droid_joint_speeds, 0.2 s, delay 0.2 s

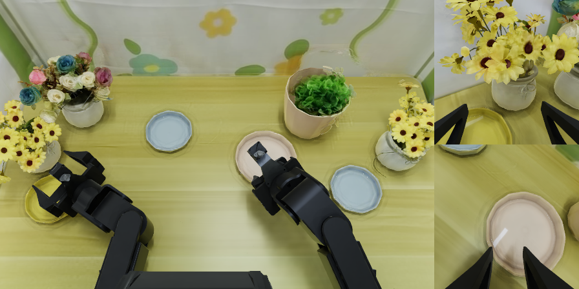R joints -2 15 19 -110 -8 18 62, 387 -112 54, 62 28 -73, 61 -77 22, 35. L joints 1 1 -11 90 2 68 -4, 390 326 62, 55 83 -12, 84 -55 5, 88. Camera 83 -13 757, 47 0 -88, 0 -100 0

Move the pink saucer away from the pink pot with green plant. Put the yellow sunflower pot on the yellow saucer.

[-0.07, -0.02, 0.06, 0.04, -0.02, 0.07, 0.00, 0.60, 0.04, 0.02, 0.00, -0.10, 0.04, -0.01, 0.20, 0.00]
